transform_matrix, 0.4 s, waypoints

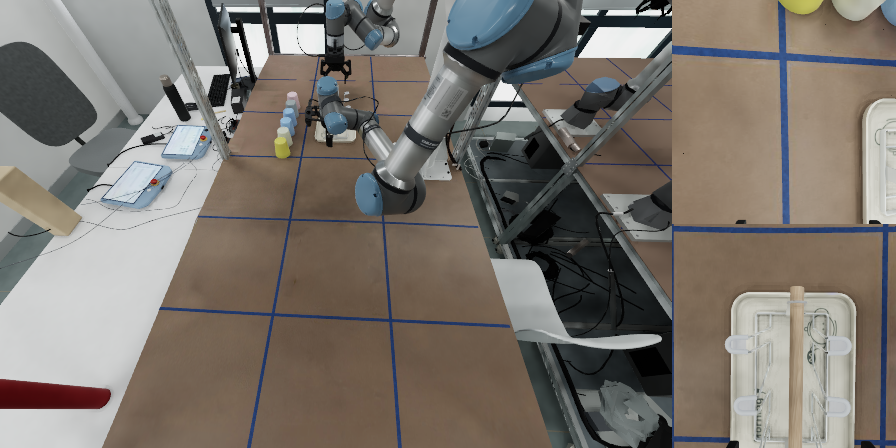R 428 -284 243, -1 -1 -100, 100 -1 -1, 87. L 444 16 138, 0 -31 -95, -2 -95 31, 87. Camera 377 1052 914, 3 -58 -82, -100 -4 -1
right matrix: 0.009 1.000 -0.006 0.428 1.000 -0.009 -0.007 -0.284 -0.007 -0.006 -1.000 0.243; gripper: 0.087
left matrix: 1.000 -0.016 -0.005 0.444 -0.017 -0.949 -0.314 0.016 0.000 0.314 -0.949 0.138; gripper: 0.087

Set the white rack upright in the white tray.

right matrix: 0.009 1.000 0.000 0.428 1.000 -0.009 0.001 -0.283 0.001 0.000 -1.000 0.247
left matrix: 1.000 -0.016 -0.005 0.444 -0.017 -0.950 -0.313 0.016 0.000 0.313 -0.950 0.138
